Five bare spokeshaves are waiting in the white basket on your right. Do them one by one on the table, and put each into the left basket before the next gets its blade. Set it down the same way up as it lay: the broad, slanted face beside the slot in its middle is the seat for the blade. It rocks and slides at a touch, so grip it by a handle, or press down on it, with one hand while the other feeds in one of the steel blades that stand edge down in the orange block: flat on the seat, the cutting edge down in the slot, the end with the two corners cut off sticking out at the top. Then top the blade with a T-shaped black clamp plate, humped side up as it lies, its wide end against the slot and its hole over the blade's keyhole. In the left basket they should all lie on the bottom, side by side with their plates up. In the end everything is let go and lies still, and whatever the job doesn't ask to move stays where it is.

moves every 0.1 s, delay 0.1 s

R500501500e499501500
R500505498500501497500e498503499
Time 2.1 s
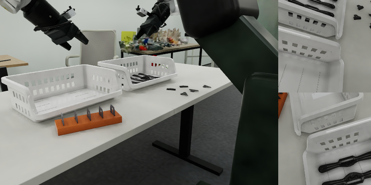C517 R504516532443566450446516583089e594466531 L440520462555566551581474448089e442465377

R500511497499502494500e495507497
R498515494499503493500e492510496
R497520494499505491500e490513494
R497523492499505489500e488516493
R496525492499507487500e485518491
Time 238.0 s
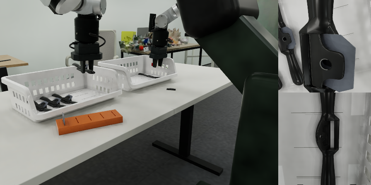C517 R527558559492599508569500573037e580459536 L447546461491599510580501559021e448477392

L495506494499486498490e507507498
L498503496499494499490e503503499
hold
hold
hold
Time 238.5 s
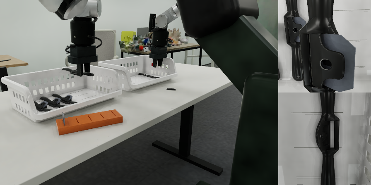C517 R527558559492599508569500573037e580459536 L445548459492599508568499573021e451480392

hold
L498510502e502503503
L494530507e508508510
L492546508e512511515
L495539504e510509513
L498518501e505504506
L500503501
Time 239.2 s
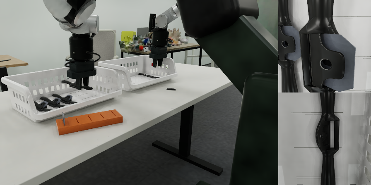C517 R527558559492599508569500573037e580459536 L442563461493599507568499574021e454483396

hold
hold
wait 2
L499507501e502502503
L499522502e507505508
L500533502e511508513
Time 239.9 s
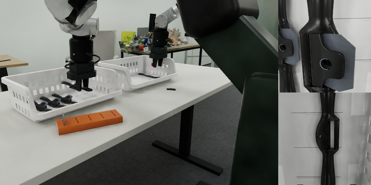C517 R527558559492599508569500573037e580459536 L441565462492599508568499573021e455484397

L501528500e510507511
L501513500e505503506
L501503501
hold
hold
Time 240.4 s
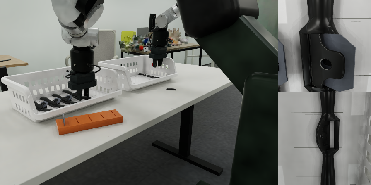C517 R527558559492599508569500573037e580459536 L442574462492599508568500573021e458486400

hold
L500502500
L500504500
L500504500
L500504500
L500503500
hold
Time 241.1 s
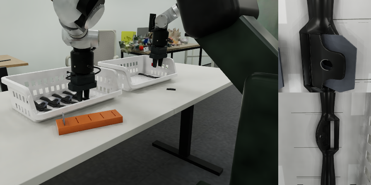C517 R527558559492599508569500573037e580459536 L442575462492599508568499573021e458486401

hold
hold
hold
L500499500500500500526
L500499500500500500526
L500499500500500500522
